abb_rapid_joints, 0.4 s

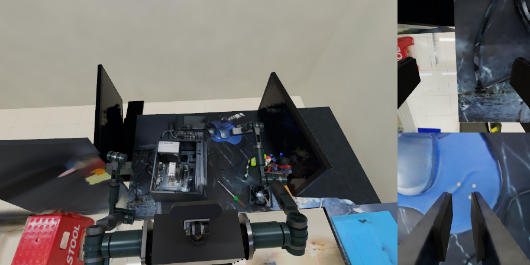R joints -43 83 89 -51 12 75 -10, 746 -336 76, 41 8 -91, 12 -99 -3, 16. L joints -110 -87 102 -116 -9 133 -17, 433 425 136, 3 -1 -100, 1 -100 1, 80. Camera -122 2 1393, 56 -3 -83, -6 -100 0
T_ROB_R: MoveAbsJ [-43.3,83.1,88.9,-51.5,11.5,74.6,-10.0], vmax, fine, tool0;
T_ROB_R: g_MoveTo 15.6;
T_ROB_L: MoveAbsJ [-110.2,-87.3,101.9,-115.8,-9.1,132.5,-16.9], vmax, fine, tool0;
T_ROB_L: g_MoveTo 80.0;

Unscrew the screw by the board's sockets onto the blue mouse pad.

T_ROB_R: MoveAbsJ [-43.4,83.3,84.5,-64.6,15.5,87.3,-18.2], vmax, fine, tool0;
T_ROB_R: g_MoveTo 14.3;
